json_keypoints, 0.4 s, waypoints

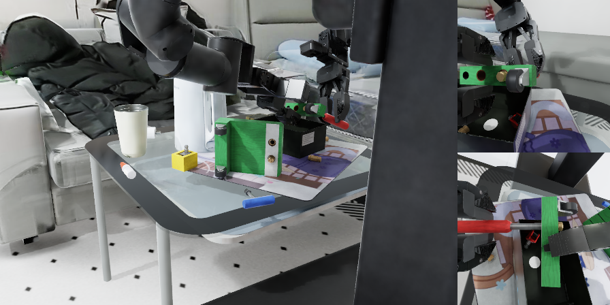R 317 -306 74, -45 37 -81, 89 20 -41, 21. L 349 -206 110, 21 -87 -45, -19 42 -89, 30. Camera -527 573 387, 80 -50 -33, -53 -85 0
{"right": {"points": [371.9, -350.3, 171.1, 299.1, -310.2, 82.1, 335.6, -301.9, 65.4]}, "left": {"points": [323.3, -102.4, 164.0, 343.8, -195.8, 87.4, 353.4, -216.7, 131.7]}}

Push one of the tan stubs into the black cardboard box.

{"right": {"points": [372.2, -339.0, 177.0, 309.1, -296.5, 83.7, 326.9, -292.5, 75.6]}, "left": {"points": [323.5, -102.3, 164.0, 346.8, -202.0, 100.6, 350.7, -210.4, 118.3]}}
